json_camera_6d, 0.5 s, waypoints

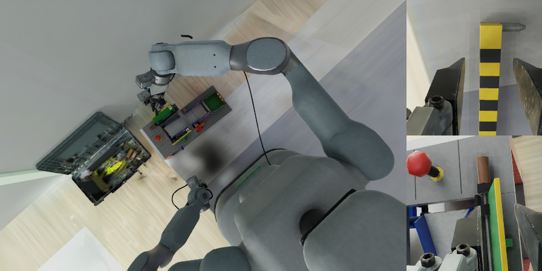R -216 -105 964, -26 52 81, -59 -75 29, 25. L -23 292 1240, -1 6 100, 85 -52 4, 32. Camera 1283, 0 -6 -100
{"right": {"position": [-0.216, -0.105, 0.964], "rotation": [-0.760, 0.405, -0.509, -0.595, -0.749, 0.292], "gripper": 0.025}, "left": {"position": [-0.023, 0.292, 1.240], "rotation": [-0.522, -0.852, 0.047, 0.853, -0.520, 0.039], "gripper": 0.032}}

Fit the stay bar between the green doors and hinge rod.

{"right": {"position": [-0.216, -0.105, 0.965], "rotation": [-0.760, 0.405, -0.509, -0.595, -0.750, 0.291], "gripper": 0.026}, "left": {"position": [-0.023, 0.292, 1.256], "rotation": [-0.524, -0.850, 0.048, 0.851, -0.523, 0.038], "gripper": 0.032}}
